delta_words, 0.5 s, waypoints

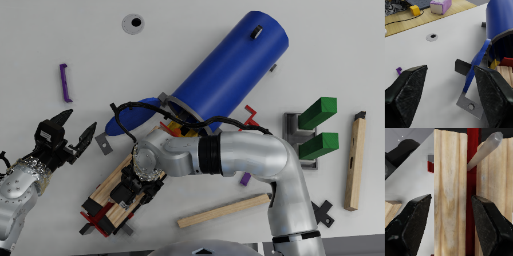R -120 737 33, -35 86 -37, -75 -3 66, 42. L -212 646 165, 42 42 81, 88 2 -47, 49. Camera 839, 0 97 23, 100 0 0

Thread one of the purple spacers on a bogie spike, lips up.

R right 18 up 39 away 8 tipnear 1 cw 7 close 6 L left 62 down 34 away 12 tipaway 2 ccw 14 tipleft 4 close 6
